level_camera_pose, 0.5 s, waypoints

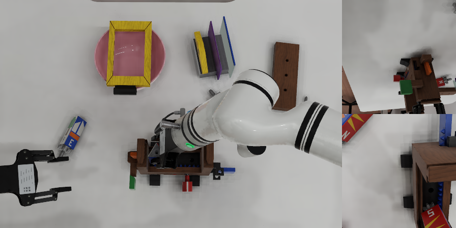R -25 838 163, -38 93 -1, -1 -2 -100, 36. L -185 756 104, 87 47 15, -12 -9 99, 43. Camera 950, 0 96 27, 100 0 0
R494710291462593499499498400036 L454689276587547515488491599043

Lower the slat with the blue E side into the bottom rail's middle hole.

R495707290462593499498498400035 L446708283562551560432496574044
